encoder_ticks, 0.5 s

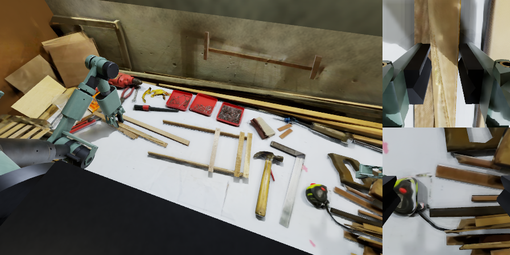R joints 115 -72 -64 -118 25 135 7, 493 -460 159, 24 0 -97, -5 -100 -2, 75. L joints 63 81 -98 -87 -15 118 -92, 507 558 23, -6 3 -100, 99 -11 -6, 23. Torso joints 597. Base. Head 20 54. Camera 103 21 744, 55 20 -81, 33 -94 -1
3361,1225,1325,710,2331,3580,2128,75,2761,2974,929,1056,1882,3389,996,23,597,0,0,2048,2274,2662

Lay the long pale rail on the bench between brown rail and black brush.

3361,1225,1325,710,2331,3580,2128,75,2728,2967,929,1017,1875,3463,979,19,597,0,0,2048,2273,2662
